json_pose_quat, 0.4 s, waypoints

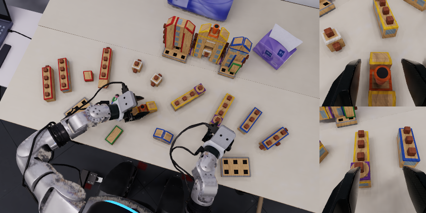R 369 -143 78, 88 -15 -46, -17 -98 -1, 51. L 331 129 68, 63 -60 -50, -69 -72 0, 48. Camera 137 -22 857, 26 12 -96, 43 -90 0
{"right": {"position": [0.369, -0.143, 0.078], "rotation": [0.042, 0.850, -0.077, 0.520], "gripper": 0.051}, "left": {"position": [0.331, 0.129, 0.068], "rotation": [0.186, 0.804, -0.321, 0.465], "gripper": 0.048}}

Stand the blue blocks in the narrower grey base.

{"right": {"position": [0.384, -0.293, 0.065], "rotation": [0.103, 0.893, -0.244, 0.364], "gripper": 0.056}, "left": {"rotation": [0.187, 0.803, -0.322, 0.465], "gripper": 0.049}}
